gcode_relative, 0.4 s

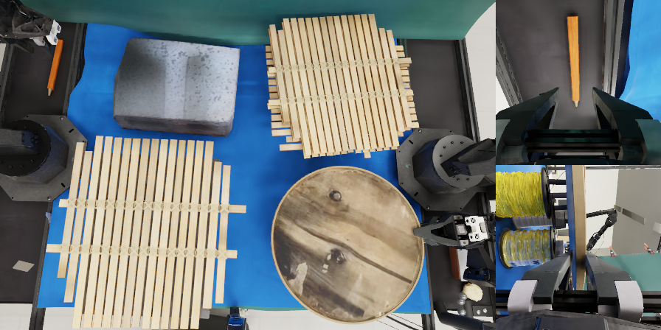R -159 -349 127, -11 99 12, 2 -12 99, 10. L 252 489 79, 0 0 -100, -6 -100 0, 37. Camera -184 28 791, 23 -5 -97, 2 -100 5

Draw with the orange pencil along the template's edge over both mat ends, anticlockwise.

T1 G91 G1 X9.8 Y2.8 Z20.7 A4.8 B0.9 C5.2 S0.0
T2 G91 G1 X7.3 Y2.0 Z-33.6 A0.0 B0.1 C0.4 S38.4
